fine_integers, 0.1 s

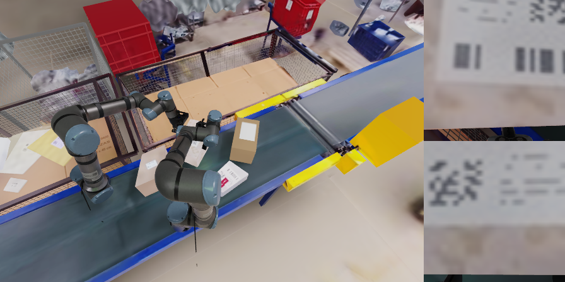R 470 -287 525, -2 15 -99, 100 -7 -3, 88. L 480 -92 538, -11 -26 -96, -99 2 11, 0. Camera -150 -550 1628, 50 19 -85, 35 -94 0
47020,-28666,52524,-22106,-20533,-1344,8760,47979,-9167,53755,20220,-20329,1590,40

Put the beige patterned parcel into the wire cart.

51266,-21245,53302,-23433,-19097,-1460,8760,54532,-2901,54478,18795,-21532,1442,41
